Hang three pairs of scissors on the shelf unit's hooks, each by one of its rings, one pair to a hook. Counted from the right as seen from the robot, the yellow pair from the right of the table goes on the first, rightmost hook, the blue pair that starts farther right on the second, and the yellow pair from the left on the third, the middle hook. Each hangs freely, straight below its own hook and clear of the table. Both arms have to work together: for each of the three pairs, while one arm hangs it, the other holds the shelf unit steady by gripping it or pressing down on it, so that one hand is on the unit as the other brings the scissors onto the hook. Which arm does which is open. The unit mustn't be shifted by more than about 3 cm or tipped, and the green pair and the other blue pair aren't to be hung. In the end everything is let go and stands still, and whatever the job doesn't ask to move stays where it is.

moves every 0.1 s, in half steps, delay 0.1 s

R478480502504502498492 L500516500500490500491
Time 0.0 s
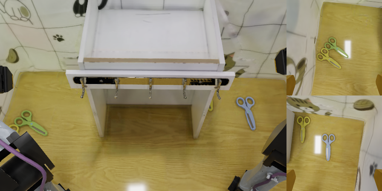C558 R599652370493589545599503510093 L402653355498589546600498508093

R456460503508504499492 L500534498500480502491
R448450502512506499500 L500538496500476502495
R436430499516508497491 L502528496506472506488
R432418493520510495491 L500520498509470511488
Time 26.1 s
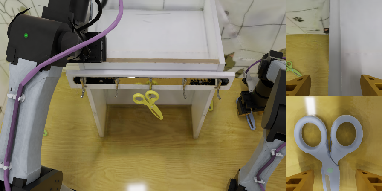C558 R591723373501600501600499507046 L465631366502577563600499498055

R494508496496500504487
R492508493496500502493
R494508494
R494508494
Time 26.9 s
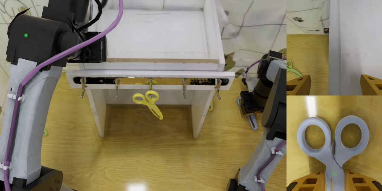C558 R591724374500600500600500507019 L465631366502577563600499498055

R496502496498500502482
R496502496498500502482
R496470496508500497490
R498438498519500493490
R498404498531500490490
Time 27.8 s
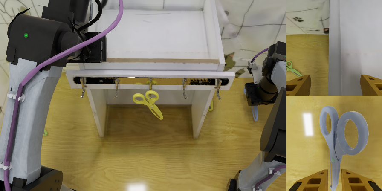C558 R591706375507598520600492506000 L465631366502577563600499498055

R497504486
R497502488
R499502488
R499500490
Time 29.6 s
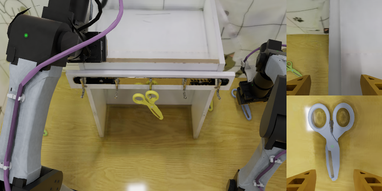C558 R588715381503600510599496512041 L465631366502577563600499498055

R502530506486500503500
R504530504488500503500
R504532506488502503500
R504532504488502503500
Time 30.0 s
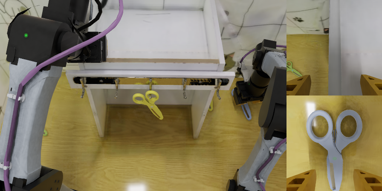C558 R587719381501600505599498512041 L465631366502577563600499498055

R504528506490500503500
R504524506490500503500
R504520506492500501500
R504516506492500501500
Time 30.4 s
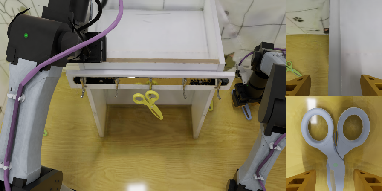C558 R587722381500600502599499512041 L465631366502577563600499498055

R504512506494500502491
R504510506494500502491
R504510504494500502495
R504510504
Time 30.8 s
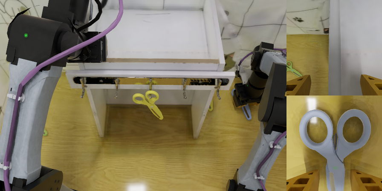C558 R587723381500600501599499512033 L465631366502577563600499498055

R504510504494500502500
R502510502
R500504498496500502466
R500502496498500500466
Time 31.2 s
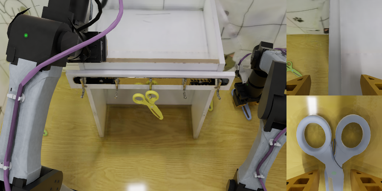C558 R588724382500600500599500512026 L465631366502577563600499498055

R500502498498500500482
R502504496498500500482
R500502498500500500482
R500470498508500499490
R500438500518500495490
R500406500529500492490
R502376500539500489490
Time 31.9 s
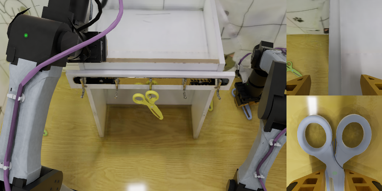C558 R588720383501600503599499512019 L465631366502577563600499498055

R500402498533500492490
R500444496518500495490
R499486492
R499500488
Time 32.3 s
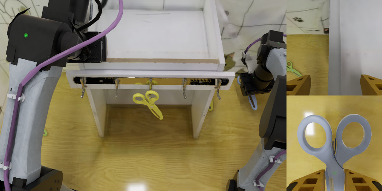C558 R588707384504599516599494511019 L465631366502577563600499498055

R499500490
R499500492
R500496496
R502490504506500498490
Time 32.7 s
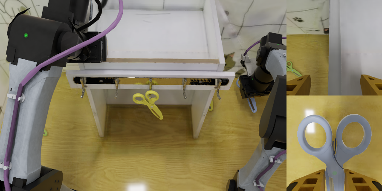C558 R587709382504599514599495511019 L465631366502577563600499498055

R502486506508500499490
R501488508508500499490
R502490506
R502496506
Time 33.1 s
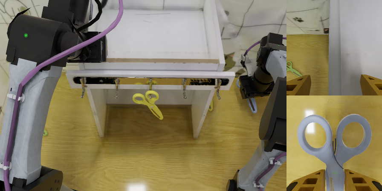C558 R587707381504599515599494511019 L465631366502577563600499498055

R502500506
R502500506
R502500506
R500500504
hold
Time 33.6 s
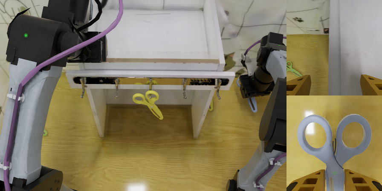C558 R587707382504599516599494511019 L465631366502577563600499498055

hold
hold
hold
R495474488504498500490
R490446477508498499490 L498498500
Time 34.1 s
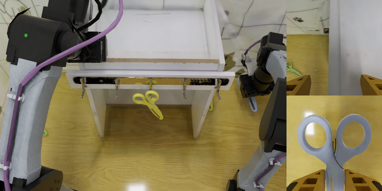C558 R587707382504599517599494511019 L465631366502577563600499498055

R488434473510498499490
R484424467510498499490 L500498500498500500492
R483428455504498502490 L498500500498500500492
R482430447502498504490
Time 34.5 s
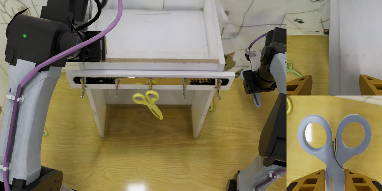C558 R587694380507596528599489510019 L465629366503576565600498498048

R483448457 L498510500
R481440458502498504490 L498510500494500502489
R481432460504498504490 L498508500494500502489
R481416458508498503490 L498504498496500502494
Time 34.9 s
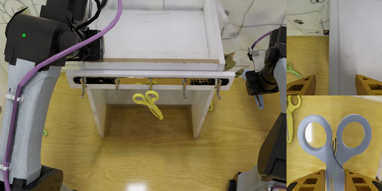C558 R585687373507595529599490510019 L465630367503577564600498498037

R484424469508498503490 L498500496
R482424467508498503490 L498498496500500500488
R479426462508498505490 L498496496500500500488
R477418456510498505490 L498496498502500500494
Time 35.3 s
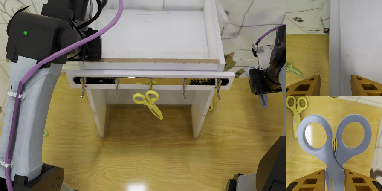C558 R583676368508593535599488510019 L465630366502578563600499498026

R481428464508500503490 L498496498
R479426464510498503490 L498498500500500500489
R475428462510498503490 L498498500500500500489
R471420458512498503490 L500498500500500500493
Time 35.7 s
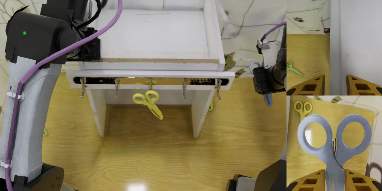C558 R582665363509591541599486509019 L464630366502578563600498499015

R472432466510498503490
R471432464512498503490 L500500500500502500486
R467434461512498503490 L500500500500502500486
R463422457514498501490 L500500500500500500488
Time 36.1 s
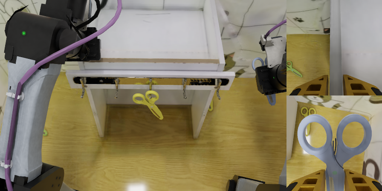C558 R578655358509587548598484510019 L465630366503578563600498498013

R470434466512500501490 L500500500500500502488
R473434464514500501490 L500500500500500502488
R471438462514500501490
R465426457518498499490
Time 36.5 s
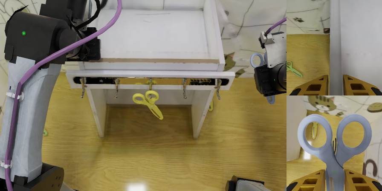C558 R572645353507582556598484512019 L465630366503578563600498498013

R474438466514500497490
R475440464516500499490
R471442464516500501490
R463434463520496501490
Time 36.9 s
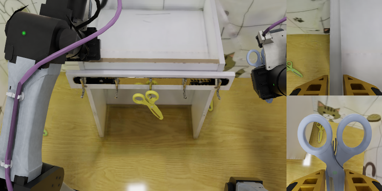C558 R566635348503576564597482516019 L465630366503578563600498498013

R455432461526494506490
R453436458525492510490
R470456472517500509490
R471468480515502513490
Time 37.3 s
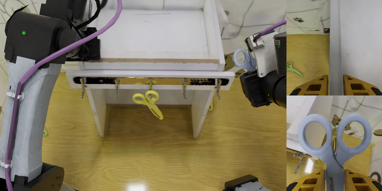C558 R554626341489567573594483529019 L465630366503578563600498498013

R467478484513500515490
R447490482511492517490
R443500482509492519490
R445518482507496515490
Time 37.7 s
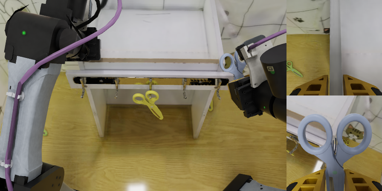C558 R545624336474563573590490541019 L465630366503578563600499498013

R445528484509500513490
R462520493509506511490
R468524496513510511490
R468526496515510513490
